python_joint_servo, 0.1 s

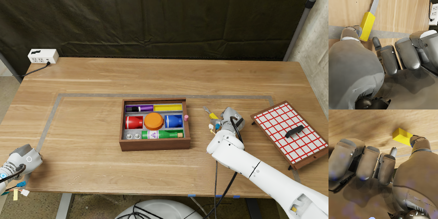R joints -33 -44 -52 -105 21 -66 -42, 610 -249 31, 38 18 -91, -50 87 -3, 32, tips -65 -143 227, -61 -186 228, -31 -147 129, -10 -149 125, 9 -156 118. L joints 103 61 -19 -105 91 -11 4, 404 504 29, 35 61 -71, 89 -46 5, 28, tips -51 146 218, -51 185 220, -20 149 122, 1 151 118, 20 157 110. Camera 26 -13 889, 59 0 -80, -1 -100 0
right.servo_j([-0.576, -0.765, -0.906, -1.824, 0.366, -1.145, -0.727])
right.gripper.move(0.032)
right.move_thumb(-0.065, -0.143, 0.227)
right.move_index(-0.061, -0.186, 0.228)
right.move_middle(-0.031, -0.147, 0.129)
right.move_ring(-0.010, -0.149, 0.125)
right.move_little(0.009, -0.156, 0.118)
left.servo_j([1.798, 1.063, -0.331, -1.832, 1.589, -0.183, 0.070])
left.gripper.move(0.028)
left.move_thumb(-0.051, 0.146, 0.218)
left.move_index(-0.051, 0.185, 0.220)
left.move_middle(-0.020, 0.149, 0.122)
left.move_ring(0.001, 0.151, 0.118)
left.move_little(0.020, 0.157, 0.110)

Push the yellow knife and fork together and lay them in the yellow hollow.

right.servo_j([-0.569, -0.749, -0.923, -1.783, 0.355, -1.116, -0.724])
right.gripper.move(0.035)
right.move_thumb(-0.065, -0.144, 0.227)
right.move_index(-0.061, -0.185, 0.228)
right.move_middle(-0.031, -0.147, 0.130)
right.move_little(0.009, -0.156, 0.117)
left.servo_j([1.761, 1.070, -0.296, -1.796, 1.599, -0.178, 0.090])
left.move_middle(-0.020, 0.150, 0.122)
